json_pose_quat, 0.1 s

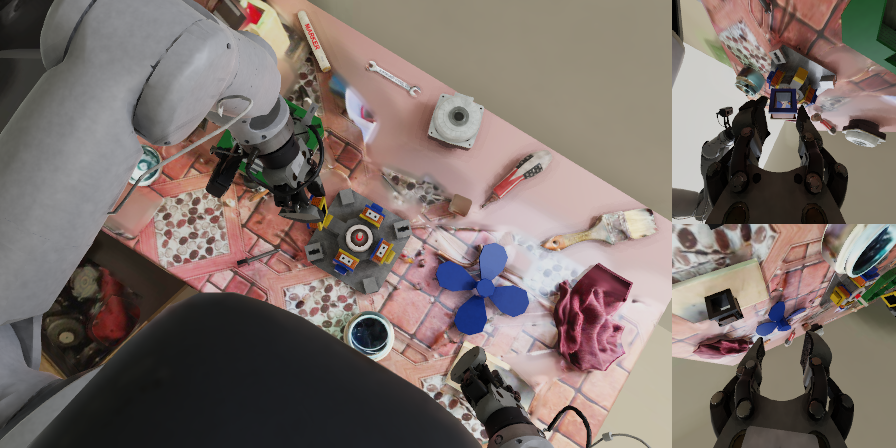R 259 -199 112, 42 41 -81, -3 90 43, 52. L 326 133 120, -21 -55 -81, 88 24 -40, 36. Camera 198 8 1078, 13 8 -99, 54 -84 0
{"right": {"position": [0.259, -0.199, 0.112], "rotation": [0.215, 0.034, 0.951, 0.221], "gripper": 0.052}, "left": {"position": [0.326, 0.133, 0.120], "rotation": [0.070, 0.534, 0.786, -0.304], "gripper": 0.036}}

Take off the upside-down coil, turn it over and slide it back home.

{"right": {"position": [0.265, -0.184, 0.119], "rotation": [0.216, 0.059, 0.929, 0.294], "gripper": 0.053}, "left": {"position": [0.330, 0.128, 0.132], "rotation": [0.065, 0.476, 0.799, -0.362], "gripper": 0.000}}
